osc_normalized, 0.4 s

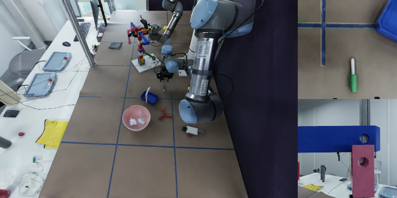R 595 -130 260, 87 49 1, 49 -87 1, 13. L 275 262 85, 0 0 -100, 100 4 0, 57. Camera 360 1117 1016, 3 -58 -82, -100 -4 -2

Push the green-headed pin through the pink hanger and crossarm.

[-0.002, 0.001, 0.005, 0.000, 0.000, 0.000, 1.00, 0.000, 0.000, 0.000, 0.000, 0.000, 0.000, -0.31]
